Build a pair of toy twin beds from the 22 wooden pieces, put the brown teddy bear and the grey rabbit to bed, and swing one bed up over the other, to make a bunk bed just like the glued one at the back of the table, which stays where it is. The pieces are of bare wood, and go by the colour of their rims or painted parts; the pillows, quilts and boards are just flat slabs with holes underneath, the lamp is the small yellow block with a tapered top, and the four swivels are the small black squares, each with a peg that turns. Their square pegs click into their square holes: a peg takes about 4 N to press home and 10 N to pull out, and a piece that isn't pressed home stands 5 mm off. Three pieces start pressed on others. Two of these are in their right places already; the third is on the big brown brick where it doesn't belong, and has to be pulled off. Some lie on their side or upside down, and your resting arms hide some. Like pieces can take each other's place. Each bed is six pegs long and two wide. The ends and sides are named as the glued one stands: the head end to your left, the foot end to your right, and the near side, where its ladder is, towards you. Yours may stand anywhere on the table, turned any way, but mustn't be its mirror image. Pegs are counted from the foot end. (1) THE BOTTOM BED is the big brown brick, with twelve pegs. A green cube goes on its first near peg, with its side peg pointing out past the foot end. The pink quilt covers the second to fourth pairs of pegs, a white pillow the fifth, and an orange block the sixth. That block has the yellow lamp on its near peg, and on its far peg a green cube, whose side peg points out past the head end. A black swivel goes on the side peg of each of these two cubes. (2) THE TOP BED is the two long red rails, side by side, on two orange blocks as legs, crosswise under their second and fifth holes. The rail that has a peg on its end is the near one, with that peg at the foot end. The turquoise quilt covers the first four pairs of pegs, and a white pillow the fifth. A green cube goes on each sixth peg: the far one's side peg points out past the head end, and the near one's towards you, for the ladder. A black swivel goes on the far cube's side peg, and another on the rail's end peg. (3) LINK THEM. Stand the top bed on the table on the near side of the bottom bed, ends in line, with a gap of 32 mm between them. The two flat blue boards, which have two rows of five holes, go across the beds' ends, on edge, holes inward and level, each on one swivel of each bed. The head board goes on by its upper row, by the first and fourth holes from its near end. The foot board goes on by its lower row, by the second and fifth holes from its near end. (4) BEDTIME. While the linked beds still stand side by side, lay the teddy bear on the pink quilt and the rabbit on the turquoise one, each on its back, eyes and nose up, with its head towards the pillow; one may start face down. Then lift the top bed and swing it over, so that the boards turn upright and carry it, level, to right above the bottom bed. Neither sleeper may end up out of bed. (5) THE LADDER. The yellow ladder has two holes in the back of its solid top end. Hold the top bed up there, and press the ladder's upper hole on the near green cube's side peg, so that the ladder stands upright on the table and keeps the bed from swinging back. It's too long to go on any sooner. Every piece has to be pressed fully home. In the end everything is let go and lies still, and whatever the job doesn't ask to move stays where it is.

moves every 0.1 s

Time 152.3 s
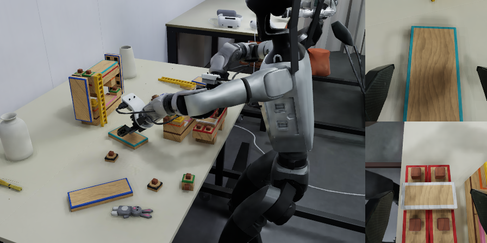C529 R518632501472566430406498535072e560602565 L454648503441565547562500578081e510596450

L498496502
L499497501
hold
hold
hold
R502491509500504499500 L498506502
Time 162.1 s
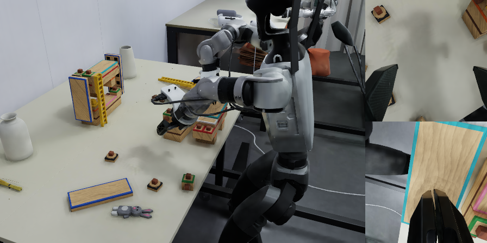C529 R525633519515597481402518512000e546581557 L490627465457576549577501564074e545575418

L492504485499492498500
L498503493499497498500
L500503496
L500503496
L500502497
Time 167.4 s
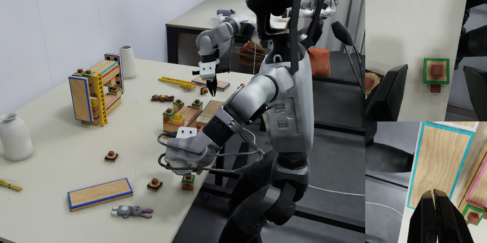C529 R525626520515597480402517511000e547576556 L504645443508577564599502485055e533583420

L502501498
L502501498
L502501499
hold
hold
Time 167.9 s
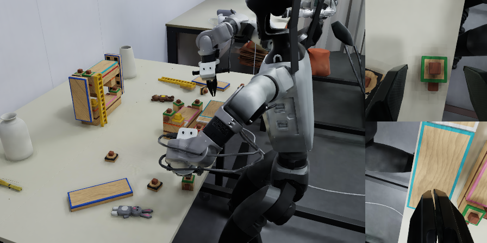C529 R525626520515597481402517511000e548575557 L505645443509577563599501485055e533583420

hold
hold
R502490509499507503500 L500506502
R504479518497514505500 L500512503
R508468536495528511500 L501520505
R511464547493537515500 L502524505
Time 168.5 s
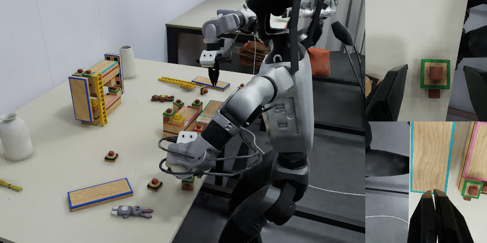C529 R526617530500597475407509534000e559573562 L505650445509576564599501485055e532585421

R515473556492544517500 L502521504
R515483558492545517500 L501516503
R514496558492545518500 L501509500
R510504558493545520500 L502507499
R507518554492543521500 L502504499
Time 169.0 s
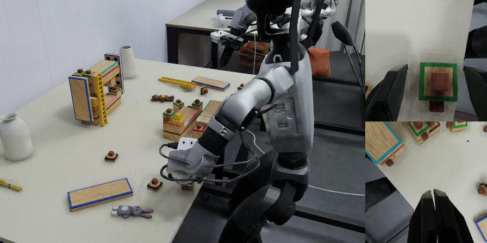C529 R534614560458589482454496589000e593572566 L505655446509576564599501485055e529588422

R505529555492543522500 L502503499
R504534544492535517500 L502502499500501499460
R504534533494526512500 L502502499500501499460
R504523519496515505500 L501501499500500499461
R504512510498508502500 L500501499500500499470
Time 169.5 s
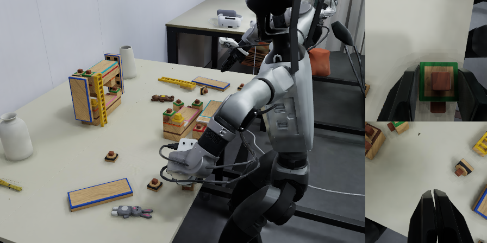C529 R536625575436577497494499600000e602569560 L505655446509576564599501484031e529588422

R503505503 L500501499500500499470
R502504501 L500501499499500500470
R503503501
R503503501
R502502501 L501494500
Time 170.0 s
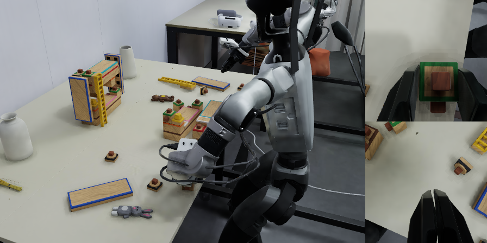C529 R537626576436577498495499600000e602569560 L505655446509577564599501485031e530588422

L501487501
L504473518504501496490
L507464535507502492490
L511461557507505489490
L516464570506508487490
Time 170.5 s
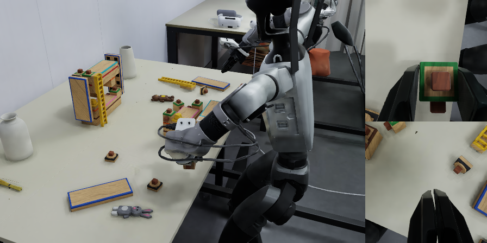C529 R537626576436577498496500600000e602569560 L507642459517571568598493483031e532581421

L519469578502512492490
L518472579499513498490
L517480578496512507490
L515487574495509513490
L510496551497504512490
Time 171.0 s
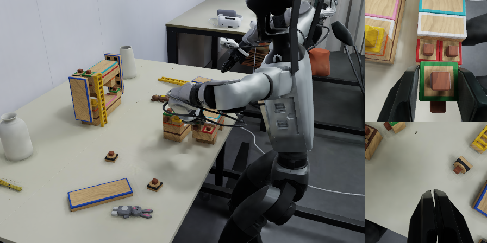C529 R537626576436577498496500600000e602569560 L513634491526574562594494468031e525579427

L506503530499502509490
L500502513501500506490
L501498508502501504490
L500495505502501503490
L500495505502502502490
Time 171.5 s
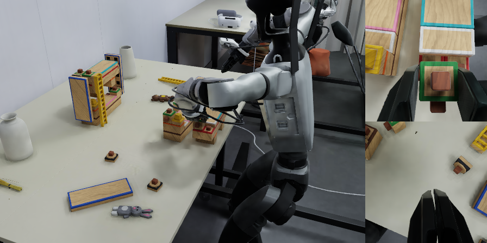C529 R537626576436577498496500600000e602569560 L514636495521577561595498468031e522580429

L500495505502502502490
L500494505502502502490
L500495504
L500497503
L500498502
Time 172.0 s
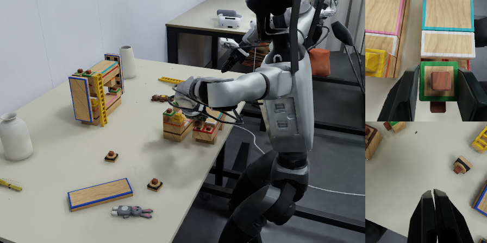C529 R537626576436577498496500600000e602569560 L514635496521576561595500467031e522580430

hold
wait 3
L500501502
L501502504501502501490
L501503506
L501503506
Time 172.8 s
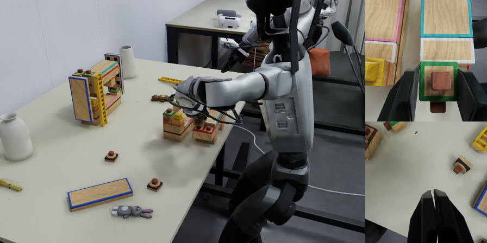C529 R537626576436577498496500600000e602569560 L515635498522575562593502465031e521580430

L500503503
L499503500
L499502499
L499502499
L499502499
L499502499
L500502499
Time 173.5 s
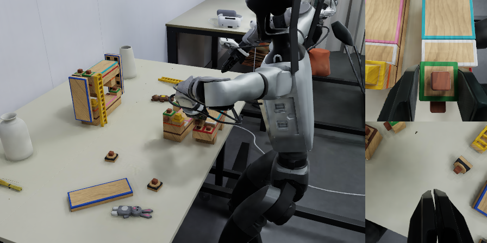C529 R537626576436577498496500600000e602569560 L515636499522576562594502465031e520580431

hold
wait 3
L500501500
L499503499
L499503500
L499504500
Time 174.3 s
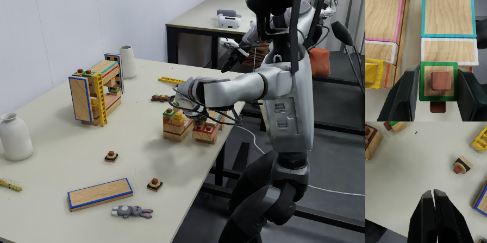C529 R537626576436577498496500600000e602569560 L515636499522575562594501465031e520581431

L499504500
L500504499
L500503499
L500502499
hold
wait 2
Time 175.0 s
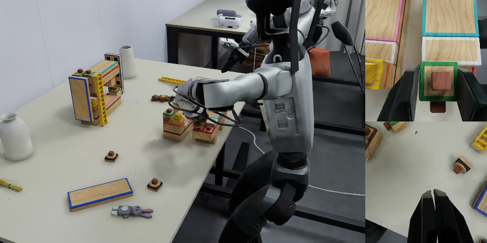C529 R537626576436577498496500600000e602569560 L514637499522575562594502465031e520581431

L500507498
L501513496497499499490
L501513495496499499490
L501512493495499499490
L501511493496499499490
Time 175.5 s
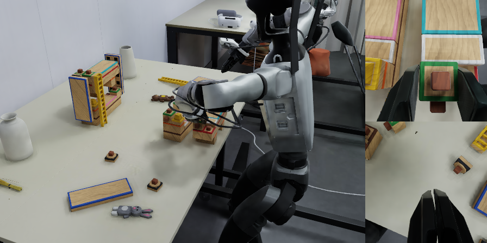C529 R537626576436577498496500600000e602569560 L514639499522575562594502465031e520582432

L501510493496499499490
L501510493496499499490
L501510493496499499490
L500506497498499500490
L500502501500500500490
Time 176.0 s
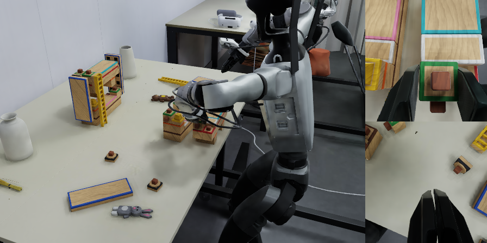C529 R537626576436577498496500600000e602569560 L514639499522575562593502464031e520582431

L500502501500500500514
L500502500499499500512
L500503500499499500510
L503503499
L503503499
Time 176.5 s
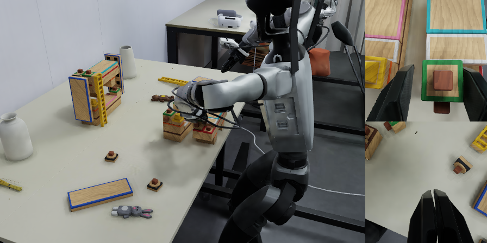C529 R537626576436577498496500600000e602569560 L513639499520575563594503466042e520582431

L503503499
L502494496
L501485494
L500478493
L498473495
L499482498
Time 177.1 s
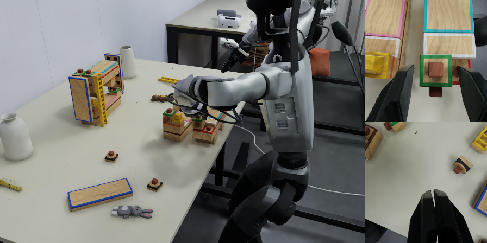C529 R537626576436577498496500600000e602569560 L513633496521576561594502466042e522579430

L499490500
L500496501
L500496502
L499496502
L499496502
L499497501
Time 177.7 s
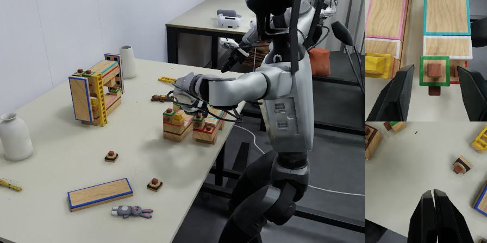C529 R537626576436577498496500600000e602569560 L513632496521576562594502465042e522579429

L500498500
hold
hold
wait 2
L501496499493506501500
L502491498486513502500
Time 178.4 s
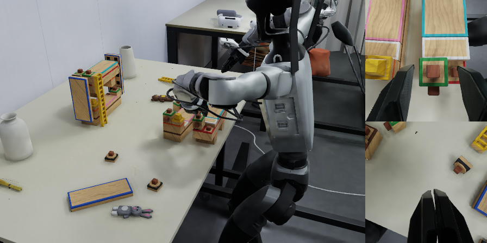C529 R537626576436577498496500600000e602569560 L514630496524578558592501461042e522577431

L500490496472520505460
L498491493461523508460
L495496494462518509474
L491501493468510509494
L492504494482502506500
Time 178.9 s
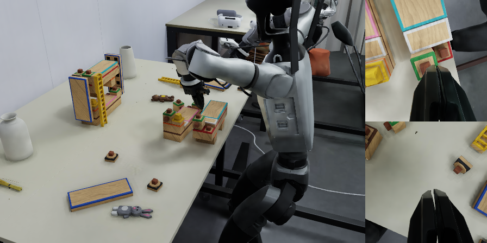C529 R537626576436577498496500600000e602569560 L515627495527596508576484437000e513570450

L493502496492499504500
L494501497498498502500
L495501498
L495501499
L495501499
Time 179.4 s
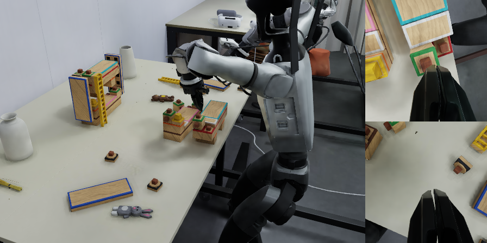C529 R537626576436577498496500600000e602569560 L515627494525597504577483438000e513569452

L496500499
L498500500
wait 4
L500503500
L500506500
L500509500
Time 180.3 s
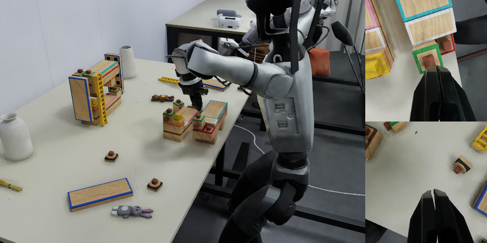C529 R537626576436577498496500600000e602569560 L514628494524597504578483439000e513569452

L500510500
L501511499499500499500
L501512498
L501510498499499499500
L501509497
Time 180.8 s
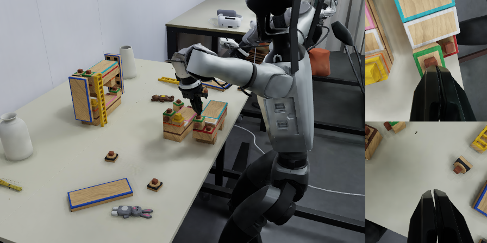C529 R537626576436577498496500600000e602569560 L514631494525597504577483439000e512571452

L500508497
L501506497
L501504497
L501505497
L501501499
L501496501500500500500
L500492501
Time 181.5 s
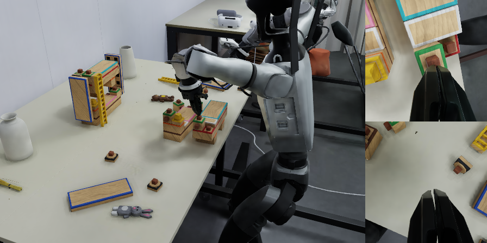C529 R537626576436577498496500600000e602569560 L513631494524597504578483439000e512571452

L500488501
L500481501
L499475501
L499476501
L500481501
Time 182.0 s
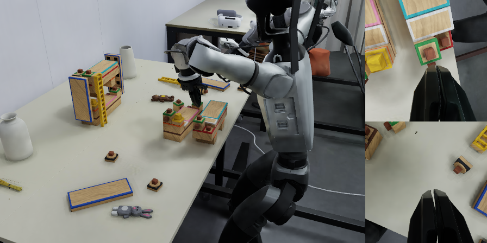C529 R537626576436577498496500600000e602569560 L513624494524597503578483439000e514567452

L501489501
L500493501
L500496501
L500497502
L500497502
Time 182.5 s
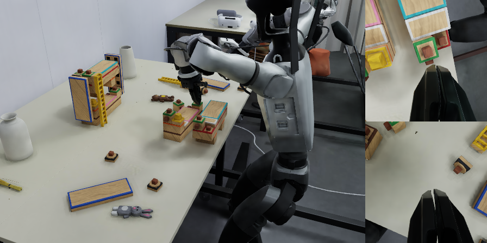C529 R537626576436577498496500600000e602569560 L513622494524597503578482440000e514566452

L500497502
L500498501
hold
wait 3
R494502497504491498500
R488504494508483496500
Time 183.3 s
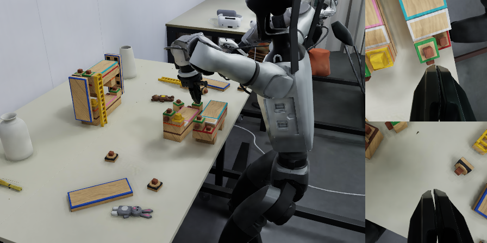C529 R536627575437578496491498600000e600570561 L513622494524597504578483439000e514566452

R479508490516469493500
R473509489521460492500
R469509489524455491500
R468508492526455492500
R467507492526455492500
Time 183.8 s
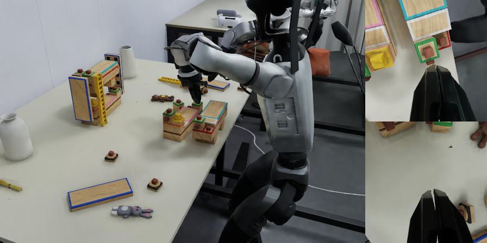C529 R522633566456588483432479570000e585577569 L513622494524597504578483439000e514566452

R467507493526455492500
R467507495527455492540
R467508494527454492540
R468508495527454491540
R468508495527454491523e452513485
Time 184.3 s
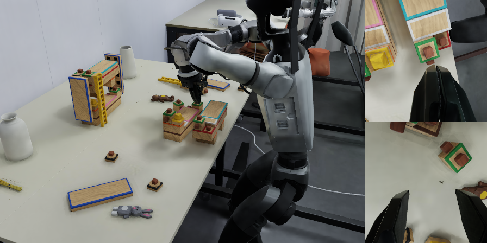C529 R507638558478597492403478499046e563584568 L513622494524597504578483439000e514566452

R468508494526453491510e451511478
R467506496526454492500
R472502499522463493500
R479501501518471494500
R489498506511485497500
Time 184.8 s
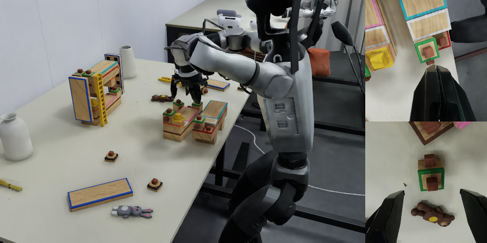C529 R496643553489599511419497441052e546588557 L513622494524597504578483439000e514566452

R494496505506493500500
R497494504503498501500
R496494501502498501500
R496494501
R496493500
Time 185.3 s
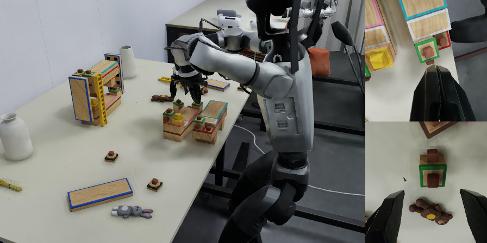C529 R495642554489599513421500439052e544588556 L513622494524597504578483439000e514566452

R497495500
R499497499
hold
hold
hold
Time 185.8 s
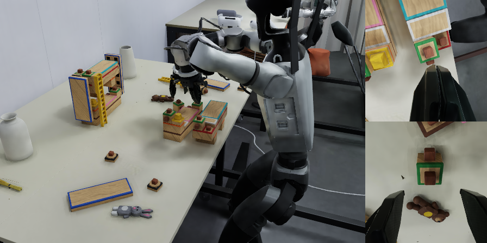C529 R495641553488598514422499437052e544588555 L513622494524597504578483439000e515566451

hold
hold
R499506502 L495501494503492501500
R499513502 L491502488507484502500
R499522503500501500500 L484505477512470504500
R500527502 L480508470515462505500
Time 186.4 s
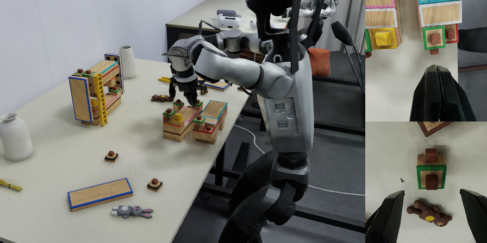C529 R495646554488598514421499439052e544589555 L508622489517596520591493460000e518568441

R500522502 L477509466516457505500
R500517502 L478510467516457505500
R500511501 L478510467516457505500
R500508500 L477509466517456505500
R501505500 L477509467517457505500
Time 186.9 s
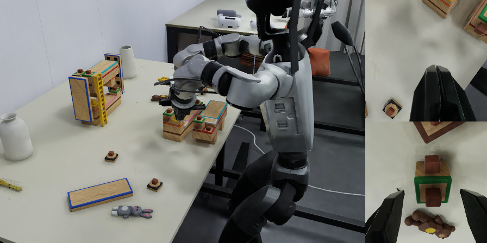C529 R494651555488598514421499439052e543592553 L496625472482587546596505529000e534575422

R502504500 L477509468518457505500
R502504499500500499460 L481509473514465503500
R502503499500500499460 L485508480512472502500
R502503499500500499461 L493506490506485500500
R502503499500499499470 L498505495503493499500
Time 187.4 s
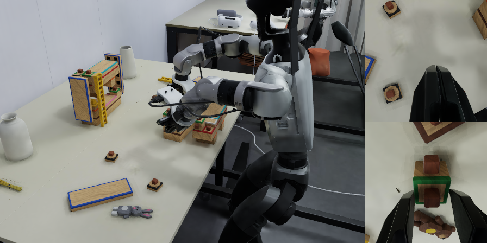C529 R494651555488598515421499439030e543592553 L488626463455576547574502568000e545578417

R502503499500499500470 L501504499
R502503499500500499470 L502505499
R501503499 L502505499
R501503499 L503505499
R502496499 L502503499
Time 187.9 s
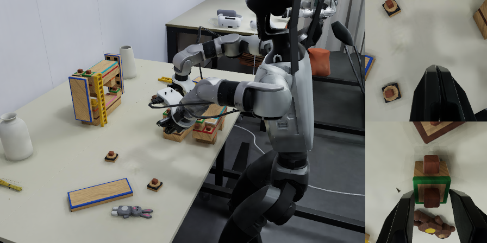C529 R494651555488598515421500439030e543592553 L488627462455576547573501568000e545578417

R502490499 L501502499
R504471493499498500490
R504452487499497501490
R506437471498494502490
R511434459498491501490
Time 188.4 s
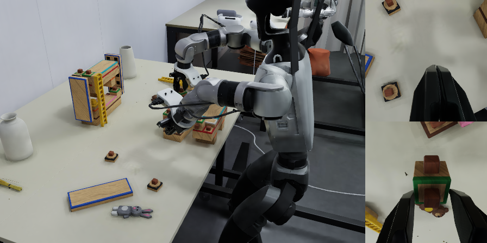C529 R497635551488598516424501435030e545584556 L488628462456577547573501568000e545578417

R516436450498489501490
R519439447498489501490
R522448440498487500490
R524454436498486500490e499464482
R527471431498485499490e495467477
